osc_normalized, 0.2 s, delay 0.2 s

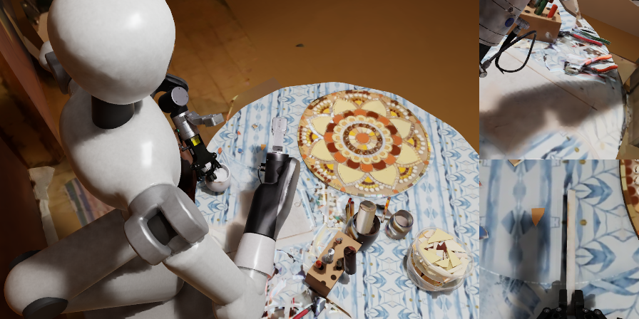R 407 -21 45, 33 42 -84, 79 -61 0, 8. L 208 25 95, 2 -80 -59, -92 -25 30, 5. Camera -46 -569 1208, 27 46 -85, 86 -51 0

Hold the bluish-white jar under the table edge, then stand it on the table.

[0.000, 0.000, 0.000, 0.000, 0.000, 0.000, 1.00, 0.000, 0.037, -0.001, 0.009, 0.018, 0.011, 1.00]
